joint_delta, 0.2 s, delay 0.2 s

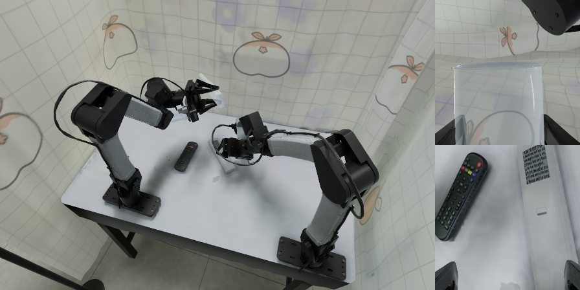R joints 47 97 56 -10 -17 27, 252 36 95, 20 64 -74, 50 -71 -49, 74. L joints -10 89 36 79 65 60, 312 100 298, 22 -96 19, -7 -21 -98, 51. Camera -295 -103 812, 61 20 -77, 31 -95 1

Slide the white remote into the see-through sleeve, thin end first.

R561472445522667428501 L501500500490502498459
